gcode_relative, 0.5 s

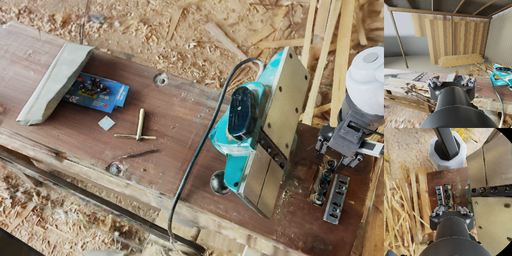R 437 -337 72, -6 3 -100, 59 81 -1, 33. L 420 330 258, 93 -26 -25, -26 -96 0, 90. Camera 121 -26 941, 44 -4 -90, -10 -100 0

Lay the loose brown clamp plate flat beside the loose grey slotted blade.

T1 G91 G1 X1.9 Y5.3 Z-28.1 A0.0 B0.0 C0.1 S0.0
